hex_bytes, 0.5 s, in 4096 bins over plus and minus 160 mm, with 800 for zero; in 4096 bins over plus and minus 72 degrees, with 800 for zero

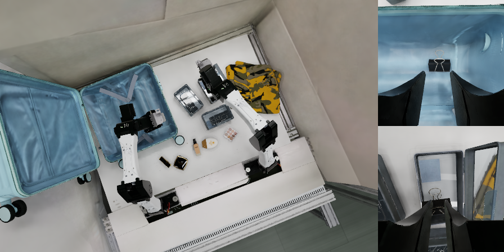R 111 950 297, -13 84 53, 88 -14 45, 20. L -175 950 100, 61 74 29, 36 6 -93, 39. Camera 1061, 0 100 8, 100 0 0

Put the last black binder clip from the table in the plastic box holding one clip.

7F07F37FD8027FF804F1880080080080080080094E
